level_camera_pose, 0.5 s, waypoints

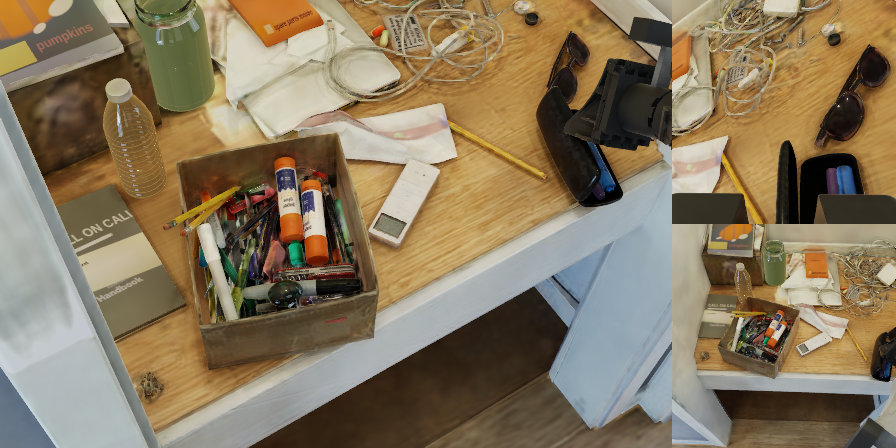R 301 867 728, -44 55 71, 88 43 21, 9. Camera 940, 0 83 56, 100 0 0
R575717432456555571588543521009

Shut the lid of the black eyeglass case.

R580719433464559573593528523020
